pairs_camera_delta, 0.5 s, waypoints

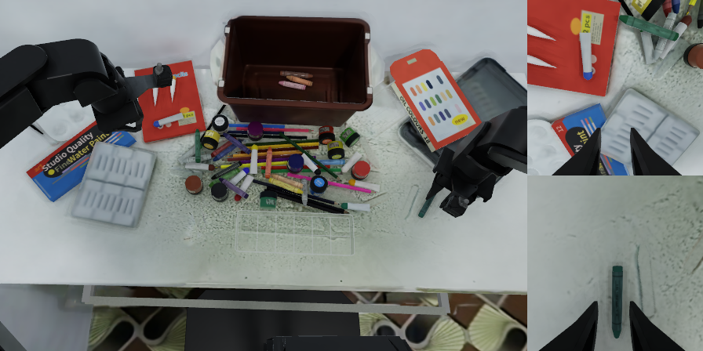R 338 45 722, -21 57 79, -83 -54 17, 27. L -239 -99 679, 8 29 95, 39 87 -30, 25. Camera 731, 1 -33 -94

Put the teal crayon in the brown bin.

R: position x=+0 y=+6 z=+24 rotation rx=+0.1 ry=+0.0 rz=+0.1 grip=+1 | L: grip=+1
